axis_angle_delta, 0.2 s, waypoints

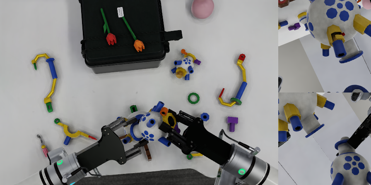R 290 -43 266, 53 84 13, -74 39 55, 36. L 279 29 214, 45 -89 0, 82 41 39, 51. Camera 160 27 977, 27 -1 -96, -5 -100 0

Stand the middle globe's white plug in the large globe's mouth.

right rotation: -0.11 -0.99 -0.03 0.5; gripper: 0.0
left position: -1.0 2.1 0.0; rotation: 0.66 0.59 0.47 0.1; gripper: 5.2
